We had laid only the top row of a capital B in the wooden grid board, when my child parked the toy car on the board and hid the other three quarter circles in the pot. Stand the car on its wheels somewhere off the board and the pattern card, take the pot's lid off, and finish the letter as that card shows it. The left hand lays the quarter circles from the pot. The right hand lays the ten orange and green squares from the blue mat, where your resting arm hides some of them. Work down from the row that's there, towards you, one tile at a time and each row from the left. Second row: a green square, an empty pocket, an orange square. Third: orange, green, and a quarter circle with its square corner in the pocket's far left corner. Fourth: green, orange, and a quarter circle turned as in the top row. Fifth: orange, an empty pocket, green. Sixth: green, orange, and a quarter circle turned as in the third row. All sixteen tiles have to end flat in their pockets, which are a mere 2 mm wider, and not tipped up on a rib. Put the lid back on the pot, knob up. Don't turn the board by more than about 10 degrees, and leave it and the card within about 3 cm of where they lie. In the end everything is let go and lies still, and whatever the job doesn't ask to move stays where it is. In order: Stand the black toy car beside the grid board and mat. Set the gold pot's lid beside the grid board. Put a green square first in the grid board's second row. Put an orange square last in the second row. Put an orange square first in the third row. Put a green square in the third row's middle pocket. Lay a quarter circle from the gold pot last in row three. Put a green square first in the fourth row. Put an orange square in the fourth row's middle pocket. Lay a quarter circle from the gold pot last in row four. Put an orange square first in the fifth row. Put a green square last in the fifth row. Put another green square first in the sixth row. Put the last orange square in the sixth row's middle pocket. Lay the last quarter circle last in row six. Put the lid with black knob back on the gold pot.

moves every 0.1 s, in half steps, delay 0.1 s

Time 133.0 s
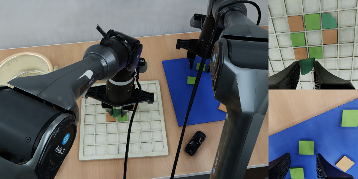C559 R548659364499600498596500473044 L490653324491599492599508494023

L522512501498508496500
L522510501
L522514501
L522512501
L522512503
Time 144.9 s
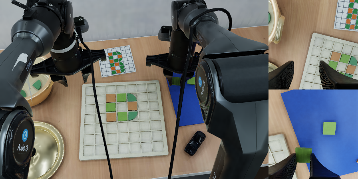C559 R527652345503600494599496486024 L462636339498600507595499531042

R443498439494492497500 L415476520508484501500
R456498450494494499500 L434478516506488501500
R456500450494494499500 L434484512506488501500
R452500444494494499500 L428490511504486500500
R445500437494494499500 L418494512504482500500
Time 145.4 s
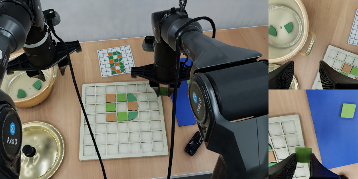C559 R518652336504600492599495491024 L448634341497599511591498541042

R456500448494496499500 L432494510502486500500
R452500446494496499500 L434502510500486500500
R445500439492494499500 L430510512498484498500
R438500432492494499500 L424516511498482498500
R431502433492492499500 L445510507498488498500
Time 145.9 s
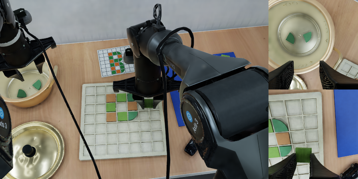C559 R506652326507599491600493498024 L432636343497599509584498555042

R431504435490494501500 L471500505
R437504440490494499500 L489494505
R456504450490496499500 L497492506
R466514466488496499500 L497492506
R471522476488496499500 L498492504
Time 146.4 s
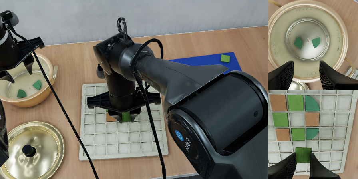C559 R495652318507599489600493504024 L428637343497600509582497557042

R472522483490496499500 L498494502
R473518487492496499500 L498496502
R479512489494496499500 L498496502
R481510492 L498496502
R483510492 L498496502
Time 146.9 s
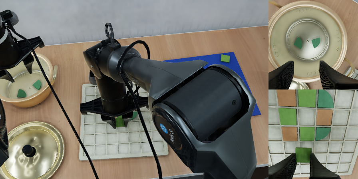C559 R491656317509599486599492507024 L428637343497600509582497557042

R481510492 L498496502
R483510492 L498496502
R483510492 L498496502
R483510494
R485508494
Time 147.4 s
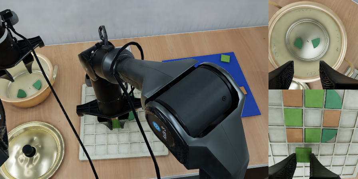C559 R488658317509598485599492508024 L428637343497600509582497557042

R489504493
R493502493
R495502491
R495502491
R495502493
R495502491
R495500491
R495500491
R495502491
R495502491
R495502491
R495500491
R499496488
R504492482498504500500
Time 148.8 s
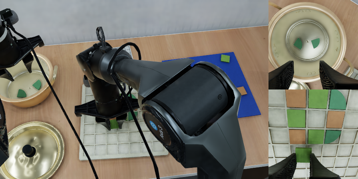C559 R487658317509598485599492508024 L428636343497600509583497556042

R500498486
R495504489
R495506491
R495508493
R493510493
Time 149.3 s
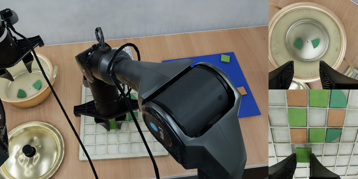C559 R487658317509599485599492506024 L428636343497600509583497556042

R493510495
R490508497
R490506497
R490506499
R490506499
